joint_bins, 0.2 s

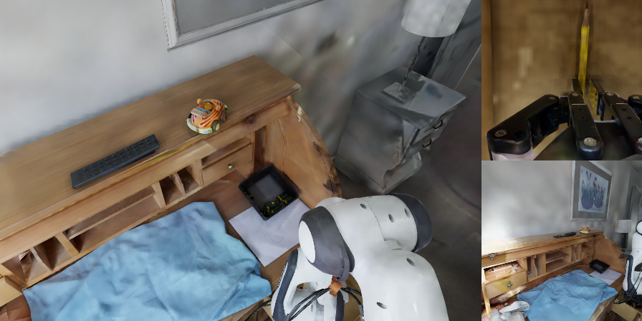R joints -25 45 1 -148 23 191 36, 287 -190 41, -7 -5 -100, 99 12 -8, 16. Camera 170 206 1171, 54 -41 -74, -61 -80 0

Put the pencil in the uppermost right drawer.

129 128 128 129 132 127 125 63
